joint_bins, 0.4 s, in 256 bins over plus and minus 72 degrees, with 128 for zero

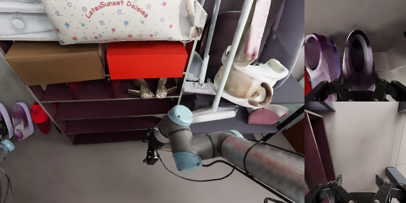R joints 95 -86 136 -142 -69 -82, 369 -36 428, 1 37 -93, -100 3 0, 87. L joints 131 9 34 -184 -125 25, 723 896 149, 86 -2 -51, 2 100 -1, 74. Camera 87 0 1134, 62 -11 -77, -10 -99 6

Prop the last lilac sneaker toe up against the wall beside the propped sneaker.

128 128 128 128 128 128 254 127 136 113 135 128 128 96
